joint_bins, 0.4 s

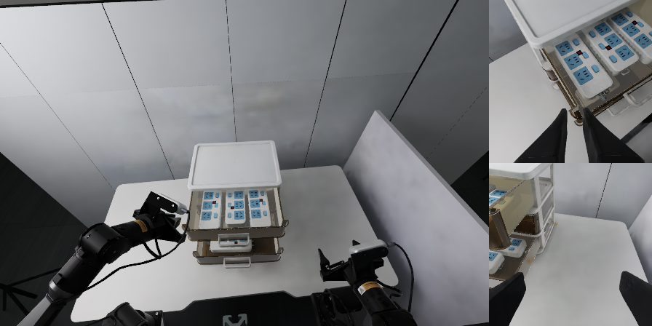R joints 3 -1 -29 0 63 -8, 108 -304 267, 89 5 -46, 11 -99 9, 100. L joints -37 54 -62 4 60 -5, 213 157 337, 57 -37 -73, -55 -84 0, 16. Camera -118 -29 920, 67 -4 -74, -9 -100 -3

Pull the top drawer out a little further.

128 128 128 128 128 128 255 103 185 97 129 126 124 37
